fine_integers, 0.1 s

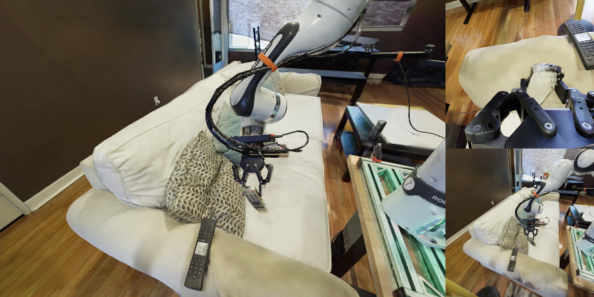R 446 104 304, -25 74 -62, 96 11 -26, 49. Camera 384 480 766, 32 -73 -60, -92 -38 -2
44576,10450,30413,-16248,-16038,-4845,4936

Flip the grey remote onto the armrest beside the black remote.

43528,14556,32063,-15632,-15061,-5773,1000
